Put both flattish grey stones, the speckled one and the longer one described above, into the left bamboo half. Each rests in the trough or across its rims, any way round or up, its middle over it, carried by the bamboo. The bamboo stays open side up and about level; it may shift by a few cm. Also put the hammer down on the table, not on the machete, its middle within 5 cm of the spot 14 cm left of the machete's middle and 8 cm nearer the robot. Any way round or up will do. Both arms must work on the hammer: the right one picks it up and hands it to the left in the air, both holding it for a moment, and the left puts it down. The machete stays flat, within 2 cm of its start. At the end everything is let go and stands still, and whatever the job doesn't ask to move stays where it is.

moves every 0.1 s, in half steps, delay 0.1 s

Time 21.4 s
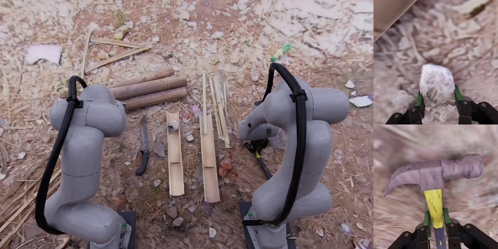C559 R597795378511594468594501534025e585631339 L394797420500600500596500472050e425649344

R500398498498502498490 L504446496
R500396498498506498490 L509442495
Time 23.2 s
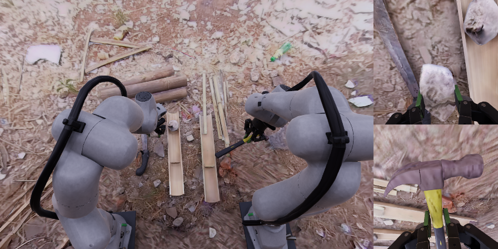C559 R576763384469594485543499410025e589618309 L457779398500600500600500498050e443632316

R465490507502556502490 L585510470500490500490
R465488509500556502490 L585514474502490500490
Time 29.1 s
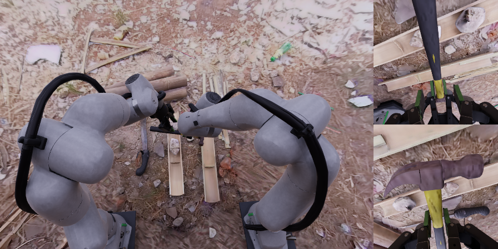C559 R497761392466594506482499402025e568624319 L484747395542591492519500598053e431623304

hold
hold
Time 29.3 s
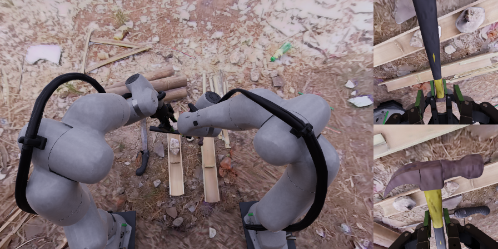C559 R497761392466594506482499402025e567624319 L484747395541591492519500598053e431623304

hold
hold
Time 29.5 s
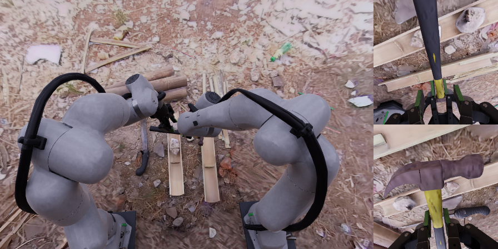C559 R497761392466594506482500402025e567624319 L484747395542591492519500598053e431623304

hold
hold
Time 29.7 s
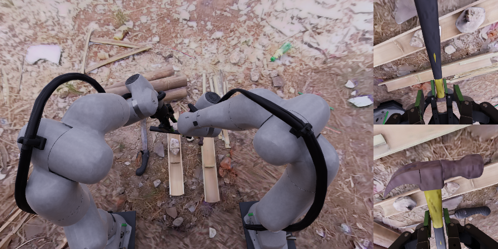C559 R497762392466594506482500402025e567624320 L484748394542591492519500598053e431623304

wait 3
L504510500
L510522499
L520544498
L528558499
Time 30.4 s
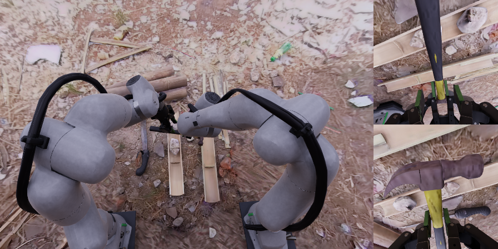C559 R497762392466594506481500402025e567624320 L485750394541591492519500598053e433623305

L526554501
L522542502
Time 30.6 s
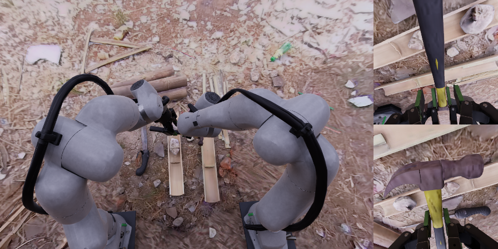C559 R497762392466594506482500402025e567624320 L488758393541591492519500598053e438626308

L512522503
L506512503
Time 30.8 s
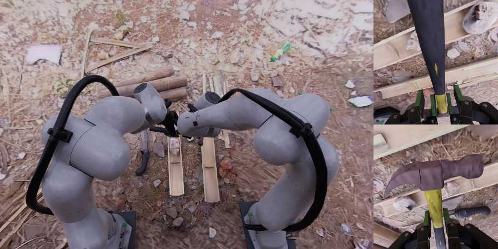C559 R497762392466594506482500402025e567624320 L490761393541591492519500598053e440627309

L504506502500500500460
L504504502500500500460
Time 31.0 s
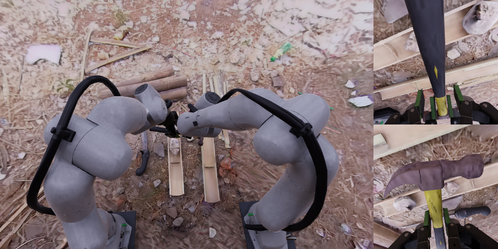C559 R497762392466594506482500402025e567624320 L490761393541591492519500598051e441628309

L504504502500500500460
L502502502500500500460
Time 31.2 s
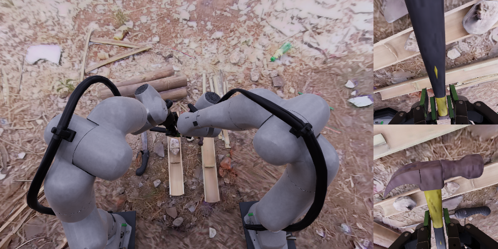C559 R497762392466594506482500402025e567624320 L490761393541591492519500598030e441628309

L502502502500500500470
L502502500500500498475
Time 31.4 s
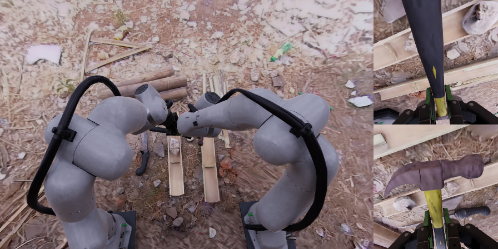C559 R497762392466594506482500402025e567624320 L490761393541591492518500598025e441628309

L502502500500500498475
L500502500500500500475
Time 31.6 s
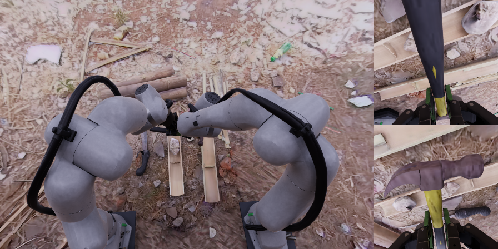C559 R497762392466594506482500402025e567624320 L490761394542591492518500598025e441628310

hold
hold
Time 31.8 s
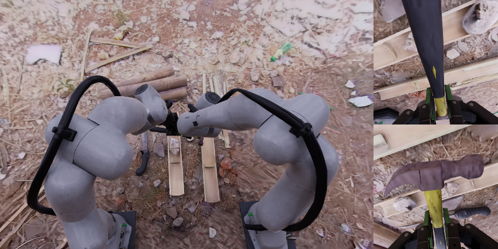C559 R497762392466594506482500402025e567624320 L490761394541591492518500598025e441628310

hold
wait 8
R500496500500500500527
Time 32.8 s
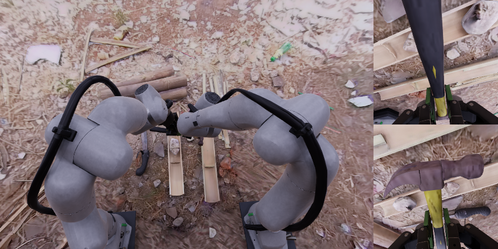C559 R497762392466594506481500402025e567624320 L490761394541591492518500598025e441628310

R500496500500500500527
R500494500500500500527
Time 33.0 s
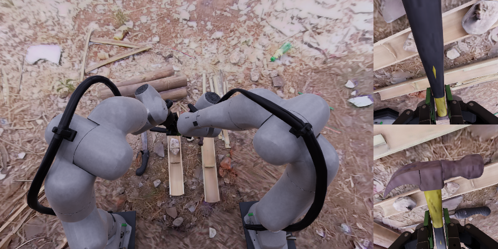C559 R496760393465594507481501402034e567624319 L490763393540591492518501598025e442628310

R507506493498500498518 L504490502
R513496495498500498508 L502486504
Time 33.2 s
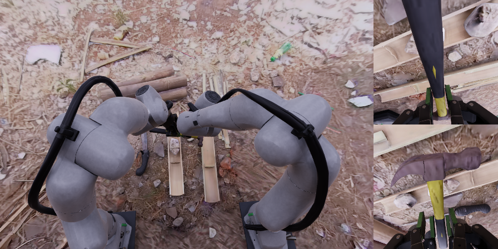C559 R496760393465594507481500402053e568624319 L490762393540591492518500598025e442628310

R513482493 L496494502
R531464489 L478500502
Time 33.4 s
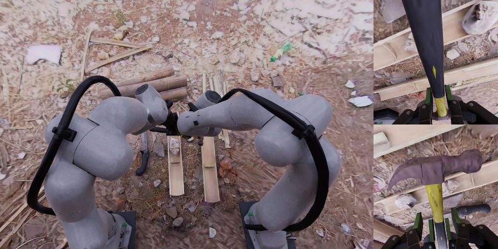C559 R497759393465594507481500402053e569623318 L490762393541591493518500598025e441628309

R547456489 L465500507
R576450487 L434498501500512498490
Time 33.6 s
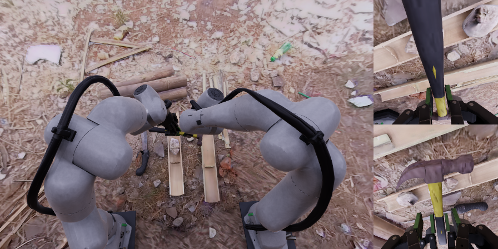C559 R500754393465594507481500402052e572621314 L487762394541591493518500598025e440628310

R590446487 L412500493498522498490
R606454484 L390502479498532500490
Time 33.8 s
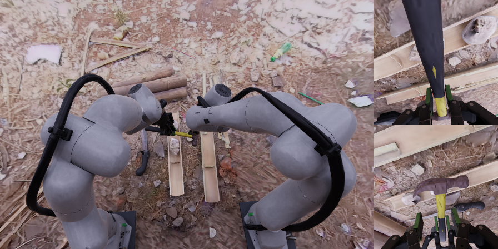C559 R510746392465594507481500402052e578618305 L477763393541591489526500597025e437627311

R612464483 L382502472500542500490
R600478486 L381504464500548500490
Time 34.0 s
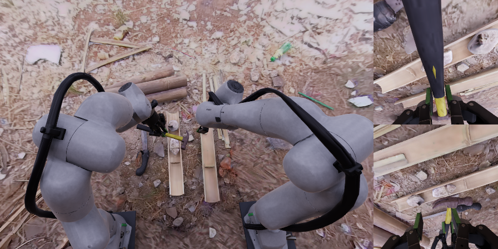C559 R521741391465594507481500402052e583617297 L465763390538591483541500591025e434626311

R584480486 L377504464498550498490
R555488489 L373506463498552500490
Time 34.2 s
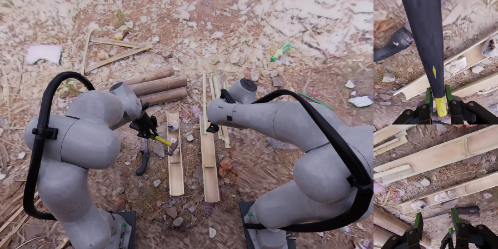C559 R529738390465594507481500402052e587617292 L451764387534591476557500582025e430626312

R541494492 L375506461500552500490
R519504494 L375510463500552500490
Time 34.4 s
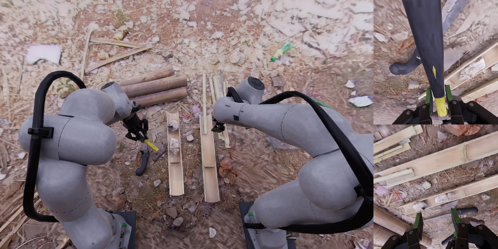C559 R534737390465594507481500402052e588617289 L438765383529591470572500569025e428625313

R509506495 L377510462498550500490
R503508494 L379522466498548500490e476506520
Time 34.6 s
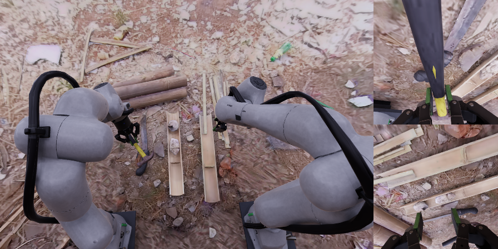C559 R534737390465594507481500402052e589617288 L425766379523591464584500554025e426626314

R502506496 L384534470500546500490e481510526
R502506496 L404558476500536500490
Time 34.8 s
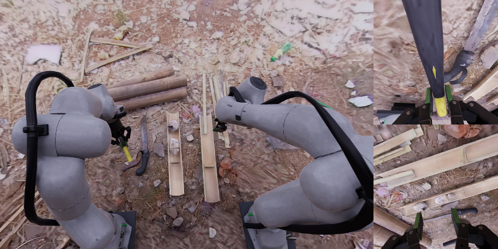C559 R534737390465594507481500402052e589617288 L412769375517590461592499539025e424627317

R504506496 L423572482500528502490
R502506496 L459584492500518502490
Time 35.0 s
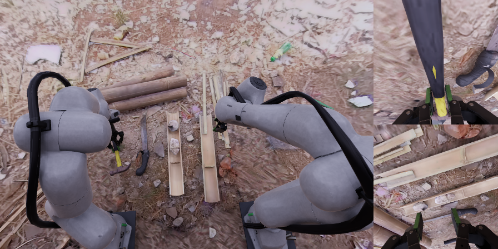C559 R534737389466594506481500402052e589617288 L403777373512591459596500529025e425630322

R502504498 L478584498500510500490
L494572503
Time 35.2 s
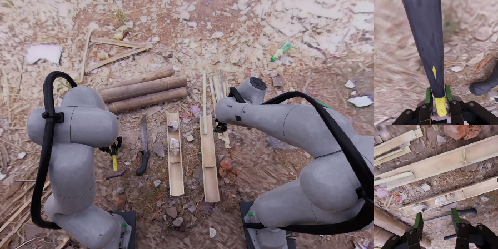C559 R534737389466594506481500402052e589617288 L401786372510591459597501525025e427635329

L498564504
L502544504
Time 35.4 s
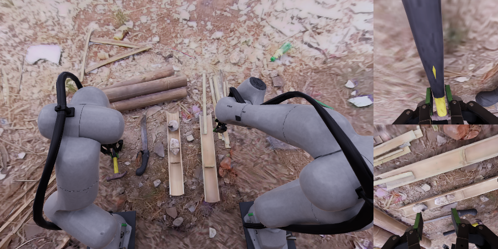C559 R535738389466594506481500402052e589617288 L400791372510591459597501524025e428638332

L502532502
L500516502
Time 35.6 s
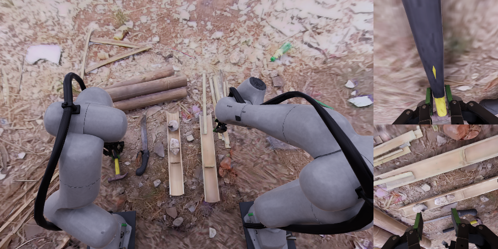C559 R535738389466594506481500402052e589617289 L401795372510591459597501524025e429641335

L500508502
L500506500500500498527
